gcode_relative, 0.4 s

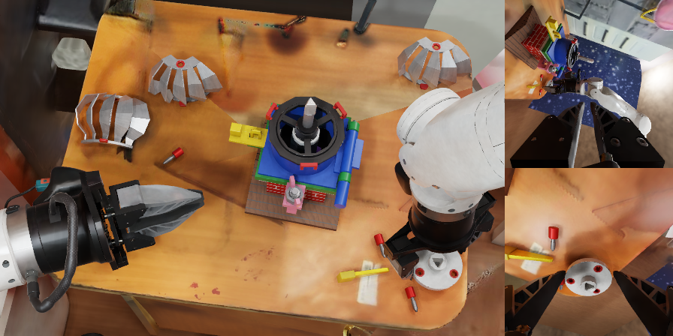R 334 -227 24, -22 -12 -97, 44 -90 0, 81. L 348 77 231, 27 -96 -3, 28 5 96, 11. Camera 95 19 924, 39 -1 -92, -2 -100 0

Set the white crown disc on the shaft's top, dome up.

T1 G91 G1 X0.3 Y-0.1 Z0.3 A0.1 B0.1 C-0.2 S27.0
T2 G91 G1 X0.0 Y0.0 Z0.0 A0.0 B0.0 C0.0 S10.8
